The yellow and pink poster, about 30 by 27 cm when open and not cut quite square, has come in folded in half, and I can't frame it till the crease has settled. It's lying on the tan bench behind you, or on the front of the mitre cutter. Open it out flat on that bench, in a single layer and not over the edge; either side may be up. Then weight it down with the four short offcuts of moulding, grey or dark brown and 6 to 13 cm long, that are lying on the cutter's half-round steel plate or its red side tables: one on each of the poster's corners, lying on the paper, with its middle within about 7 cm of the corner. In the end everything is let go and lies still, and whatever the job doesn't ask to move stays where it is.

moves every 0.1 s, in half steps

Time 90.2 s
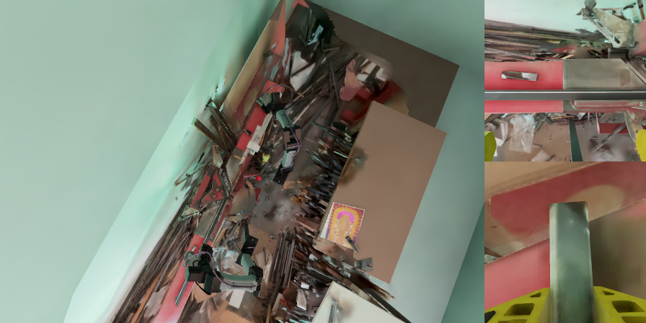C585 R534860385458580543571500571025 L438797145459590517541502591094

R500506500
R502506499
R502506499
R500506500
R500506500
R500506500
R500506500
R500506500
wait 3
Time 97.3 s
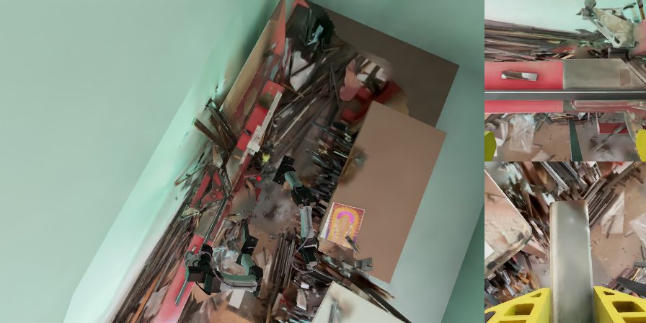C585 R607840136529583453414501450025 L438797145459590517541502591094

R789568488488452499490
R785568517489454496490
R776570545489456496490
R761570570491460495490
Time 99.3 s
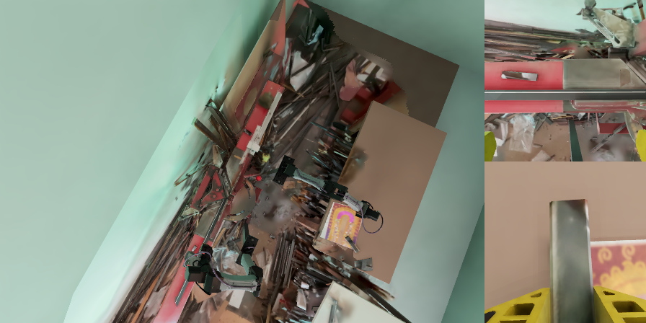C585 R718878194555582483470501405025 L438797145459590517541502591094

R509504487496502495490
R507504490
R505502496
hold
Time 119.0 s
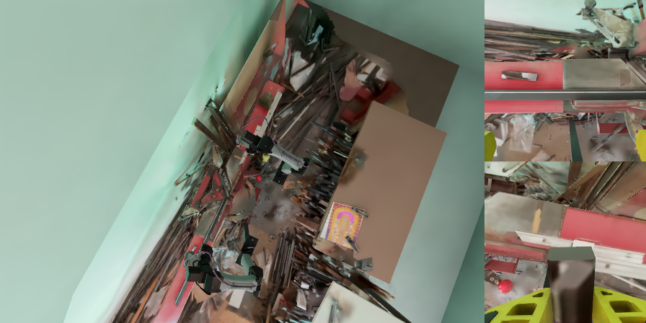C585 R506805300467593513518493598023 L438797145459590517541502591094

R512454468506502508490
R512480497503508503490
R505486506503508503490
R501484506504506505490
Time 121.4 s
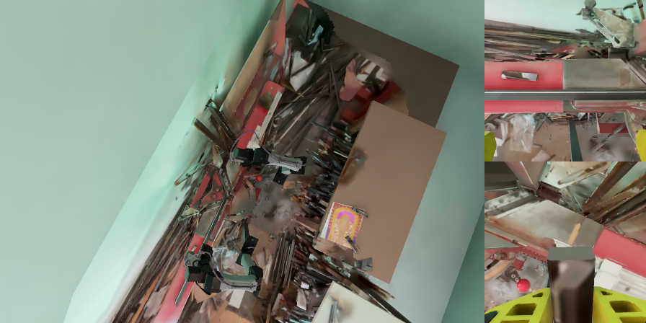C585 R495804280464593505494492600023 L438797145459590517541502591094

R445532380496460491490
R451534364498456490490
R458538350498454490490
R471542335499452489490
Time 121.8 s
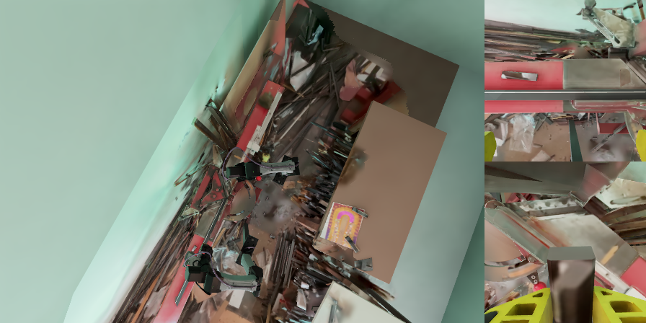C585 R488808256468595495468494594023 L438797145459590517541502591094

R487546323499450489490
R504550311501448488490
R524554304501446488490
R543558297503444488490
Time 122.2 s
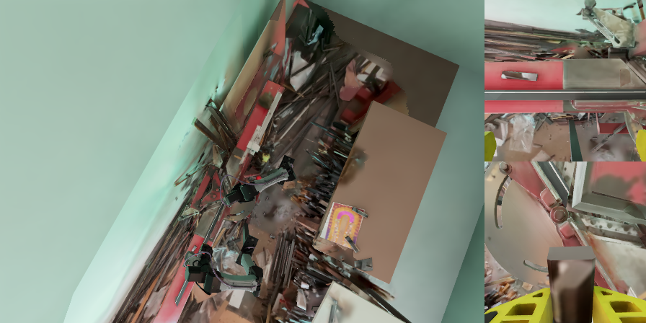C585 R489815224475596487439495579023 L438797145459590517541502591094

R569562296506444489490
R594564296506442489490
R620568302507442490490
R643570313508442490490
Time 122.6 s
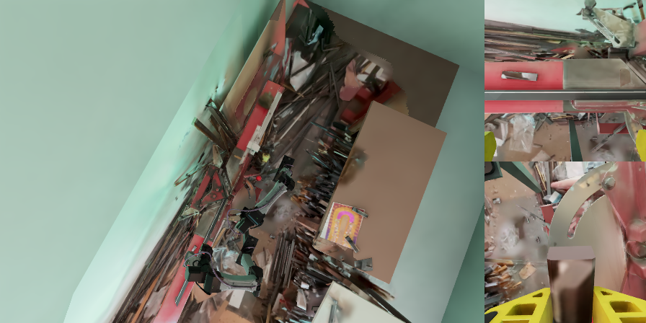C585 R506824189485597482415497553023 L438797145459590517541502591094

R667574327509440491490
R688578343512440492490
R709582365512440492490
R724584388513442494490
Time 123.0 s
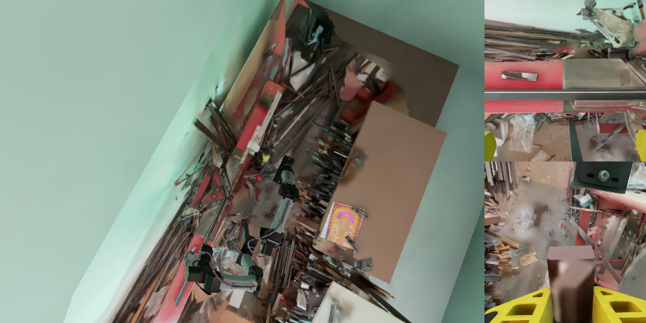C585 R539834162494598482402498518023 L438797145459590517541502591094

R736586414514442496490
R743586439514444496490
R746586464514444498490
R744588489515446500490
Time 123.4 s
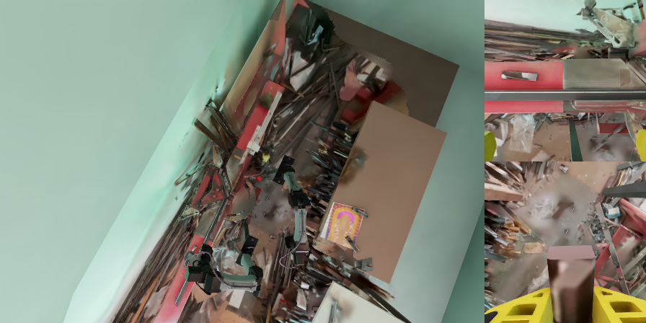C585 R582846152501599485401499483023 L438797145459590517541502591094

R740588515516448501490
R734588540516448501490
R720588562515450504490
R704586580513452505490
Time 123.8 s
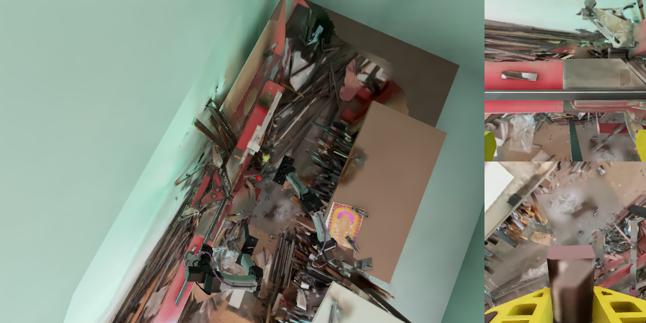C585 R622857157504599490412499453023 L438797145459590517541502591094

R688584594514456507490
R670580602514458507490
R650578607512462508490
R628576611512464508490
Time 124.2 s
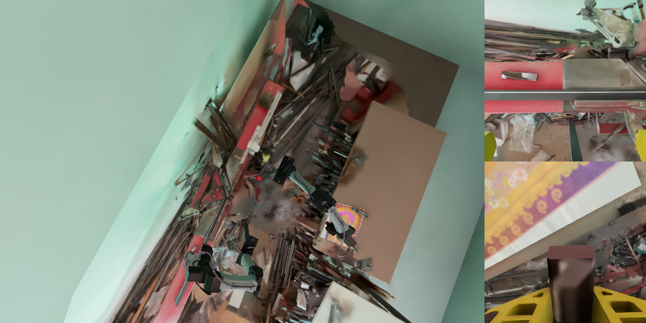C585 R653867173505600494427500432023 L438797145459590517541502591094

R610572610511468510490
R592566605510472508490
R575562597509476509490
R555556587509478509490
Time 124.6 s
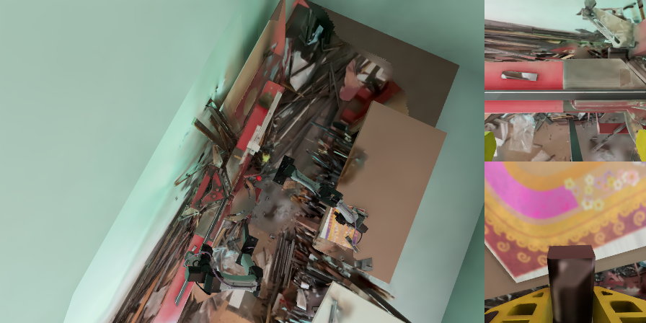C585 R671873189505600496439500420023 L438797145459590517541502591094

R538552573509484511490
R524548557509488509490
R509540540507492510490
R496532526507496510490
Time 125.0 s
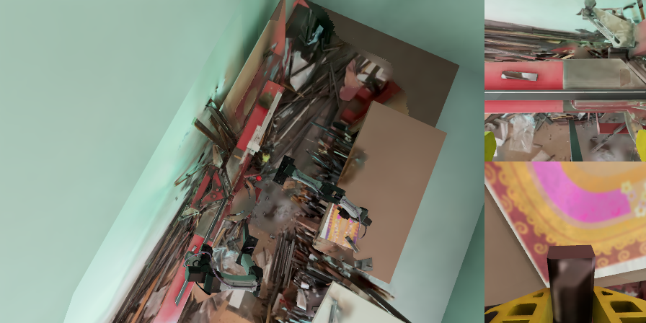C585 R677876196504600497445500416023 L438797145459590517541502591094

R489530518507498510490
R487530515507500510490
R485530516507500510490
R485530516507500510490
R485530516507500510490
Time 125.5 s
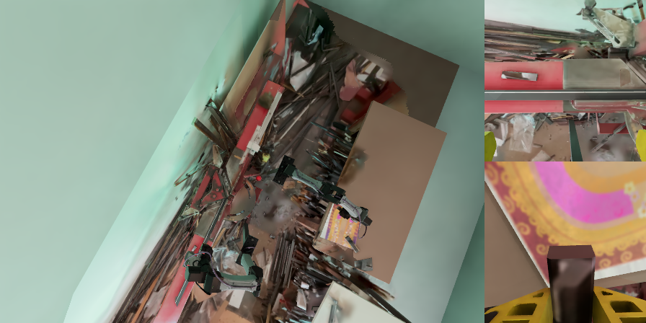C585 R677877196504600497445500417023 L438797145459590517541502591094

R486528513507498510490
R488520512506498508490
R492508510504498505490
R496496506
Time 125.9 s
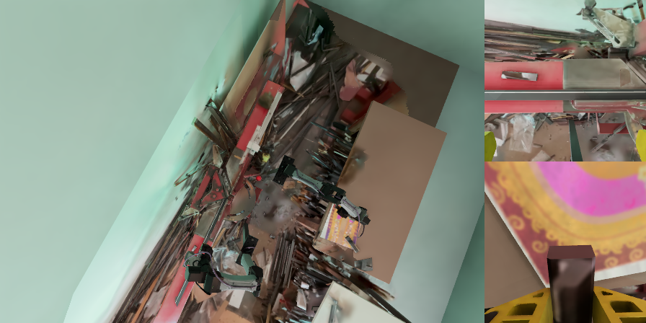C585 R675881198500600500445500416023 L438797145459590517541502591094

R499494503
R499494503
R498494501
R498494501
R498494501
R498494501
R500494500
R501492497
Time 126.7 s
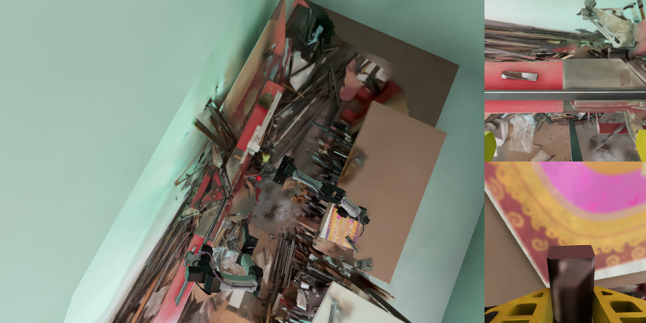C585 R675881198499600500445500416023 L438797145459590517541502591094

R503490497
R503492497
R503492497
R503492497
R503492497
R503492497
R504494498
R502496499
hold
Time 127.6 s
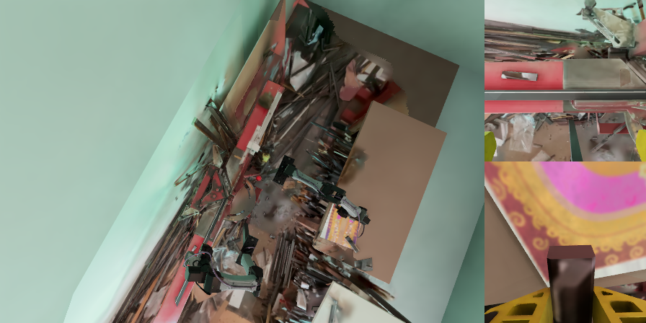C585 R675880198500600500445500416023 L438797145459590517541502591094

hold
hold
hold
hold
R504516498 L500500500500500500460
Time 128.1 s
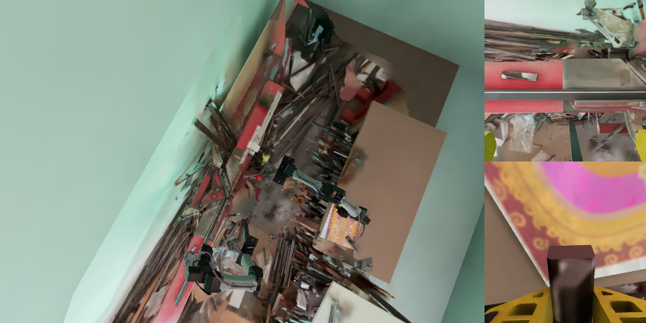C585 R675880198500600500445500416023 L438797145459590517541502591086

R504530498 L500500500500500500460
R505532497 L500500500500500500460
R504540498 L500500500500500500480
R500548500 L500500500500500500489
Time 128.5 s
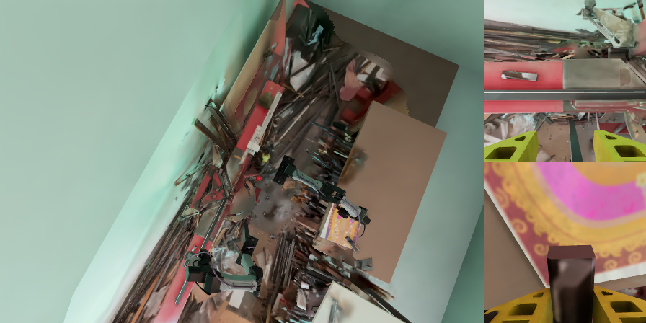C585 R676880197502600499445500416023 L438797145459590517541502591037

R496554502
R495560504503500505490
R492560506503500507490
R492562506505500506490
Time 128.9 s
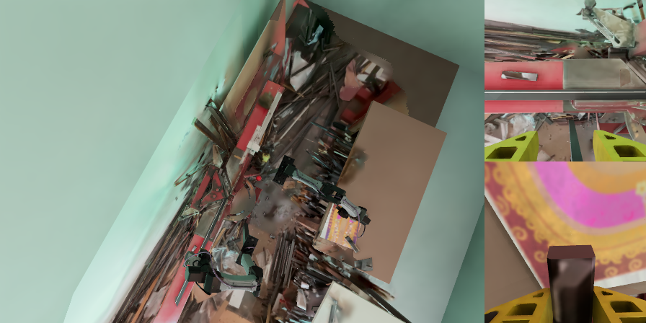C585 R677881197504600498445500416023 L438797145459590517541502591036

R491568509506500508490
R489572509506500508490
R486568508506500508490
R486560508506500508490
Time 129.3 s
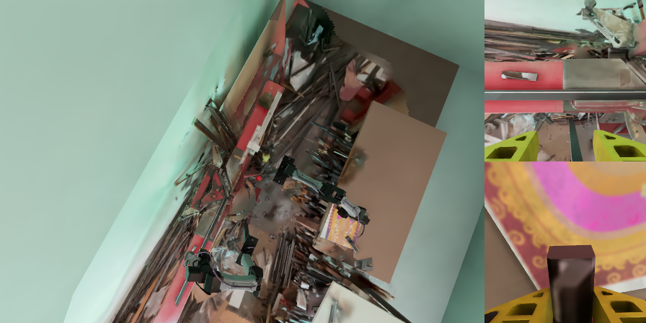C585 R677883197503600498445500416023 L438797145459590517541502591036

R488554508506500508490
R488554508506500508490
R488552508506500508490
R490552507505500506490
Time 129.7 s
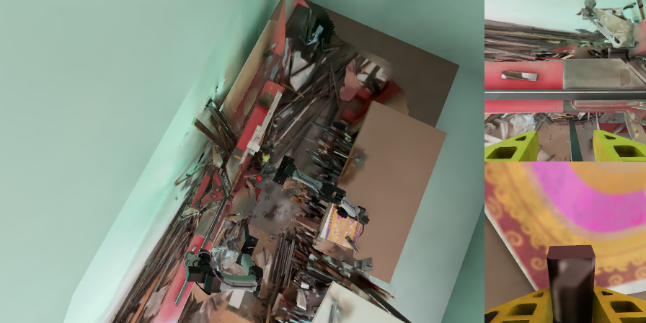C585 R677885197502600499445500416023 L438797145459590517541502591036

R490544507503500507490
R495526504
R498510501
R500500500
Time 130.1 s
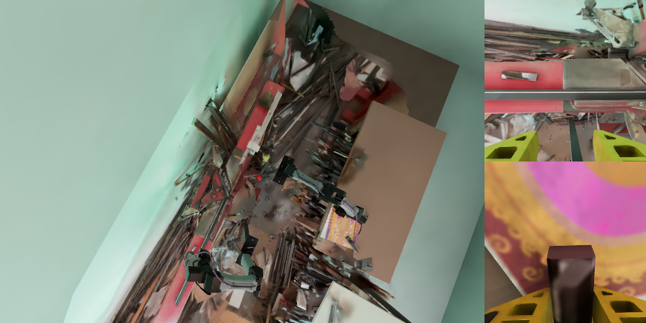C585 R676890198500600500445500416023 L438797145459590517541502591036

hold
R501498502500500500522
R499498503500500500522
R499498503500500500519
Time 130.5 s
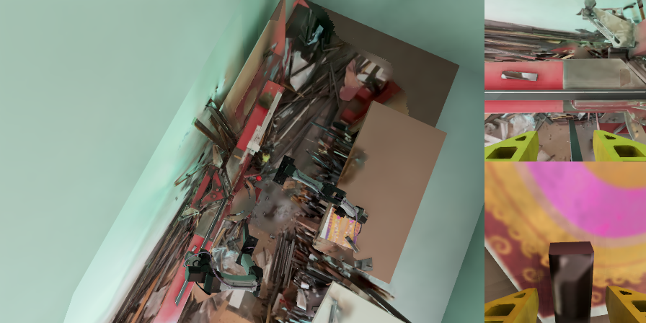C585 R676890198500600500445500416043 L438797145459590517541502591036

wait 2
R502496499
R503478501
R503460501
R497414503
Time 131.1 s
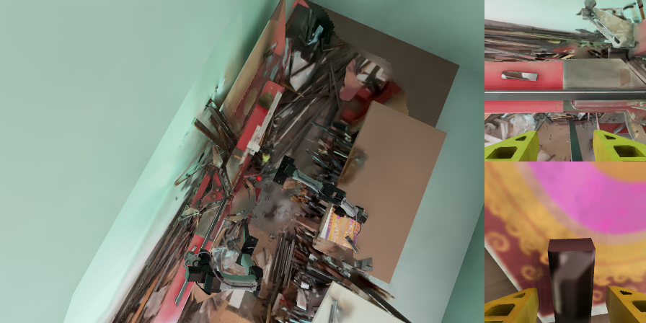C585 R675890198499600501445500416044 L438797145459590517541502591036

R495368504
R482336513
R487360510497500493500
R465370525
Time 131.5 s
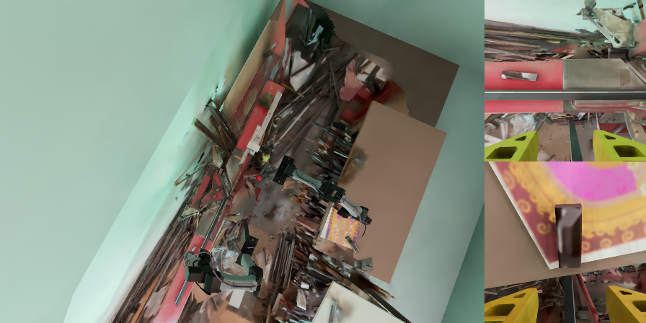C585 R674872199501600499445500416044 L438797145459590517541502591036

R468426521
R470464520
R486478508
R492482506
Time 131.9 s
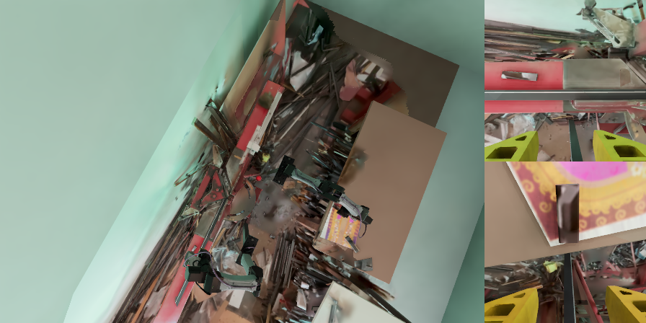C585 R670867201500600500445500416044 L438797145459590517541502591036

R493482503
R496480502
R500480500
R502486499
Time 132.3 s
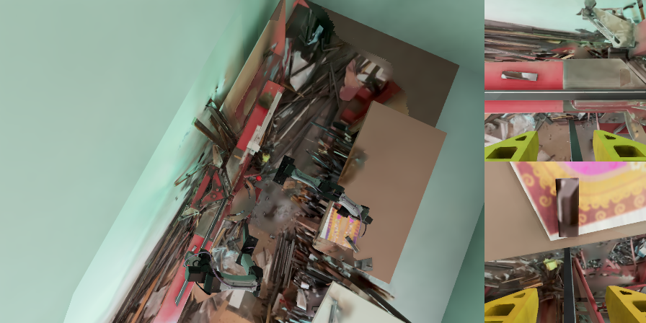C585 R670866202499600501445500416044 L438797145459590517541502591036

R502492499
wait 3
L497502499500498500500
L490510498501492497500
L478522495501482493500
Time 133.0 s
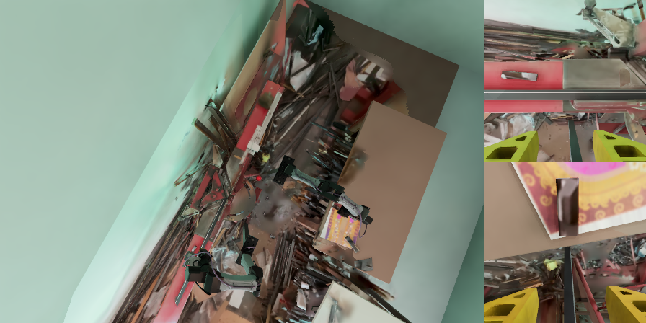C585 R670865202499600500445500416044 L437798145459590516540501592036

L463538491502468490500
L449558486502456486500
L440570479504446485500
L434578475502436486500
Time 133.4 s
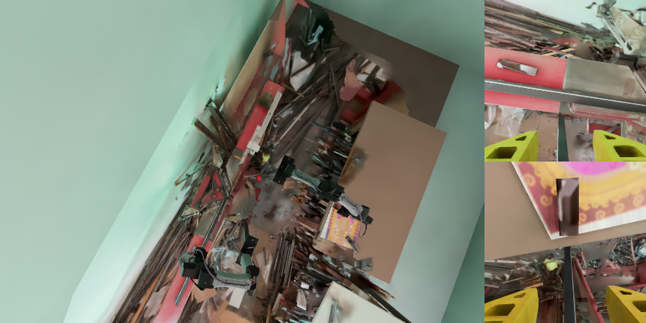C585 R670865202499600501445500416044 L432806144465593511523497597036

L429584471503428488500
L428592463501420488500
L430598457500414491500
L434602453497410493500
